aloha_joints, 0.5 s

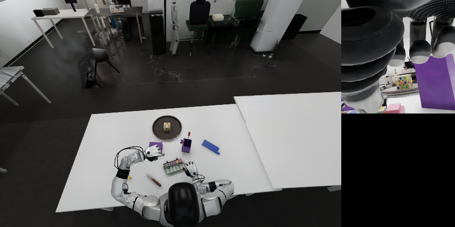R joints -29 -53 91 -39 -5 62 -62, 261 -50 73, 53 47 -70, -75 -13 -65, 27, tips -7 -81 131, -8 -120 131, 4 -79 86, 19 -84 84, 33 -87 74. L joints -49 73 -29 2 -1 -49 -33, 268 105 242, 13 -28 -95, 32 -89 31, 29, tips -12 75 135, -14 118 134, -1 79 85, 14 83 83, 28 83 77. Camera -73 42 1062, 64 -2 -77, -6 -100 -2
[-0.848, 1.275, -0.514, 0.031, -0.016, -0.855, -0.570, 0.34, -0.012, 0.075, 0.135, -0.014, 0.118, 0.134, -0.001, 0.079, 0.085, 0.014, 0.083, 0.083, 0.028, 0.083, 0.077, -0.505, -0.925, 1.585, -0.673, -0.088, 1.077, -1.086, 0.32, -0.007, -0.081, 0.131, -0.008, -0.120, 0.131, 0.004, -0.079, 0.086, 0.019, -0.084, 0.084, 0.033, -0.087, 0.074]

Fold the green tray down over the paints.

[-0.848, 1.275, -0.514, 0.031, -0.016, -0.855, -0.570, 0.38, -0.012, 0.076, 0.135, -0.014, 0.117, 0.134, -0.001, 0.079, 0.085, 0.014, 0.083, 0.083, 0.028, 0.083, 0.077, -0.408, -0.847, 1.635, -0.411, -0.128, 0.916, -1.193, 0.37, -0.007, -0.081, 0.131, -0.008, -0.120, 0.131, 0.004, -0.079, 0.086, 0.019, -0.084, 0.084, 0.033, -0.087, 0.074]
